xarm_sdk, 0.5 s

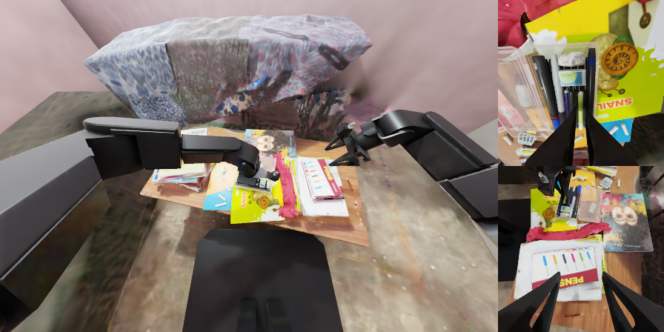R 497 -239 167, 3 58 -81, 100 -6 0, 63. L 454 42 52, 0 -1 -100, -97 25 0, 13. Base. Camera 217 23 572, 51 4 -86, 2 -100 -4
right.set_servo_cartesian([497.2, -238.6, 167.5, 179.9, -35.6, 86.8])
right.set_gripper_position(535)
left.set_servo_cartesian([454.0, 41.6, 52.4, -179.9, -0.5, -104.4])
left.set_gripper_position(111)
base.move(0.0, 0.0, 0.0)

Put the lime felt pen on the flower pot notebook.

right.set_servo_cartesian([497.2, -238.5, 167.5, 179.9, -35.6, 86.8])
right.set_gripper_position(533)
left.set_servo_cartesian([453.8, 41.2, 45.9, -180.0, -0.5, -104.2])
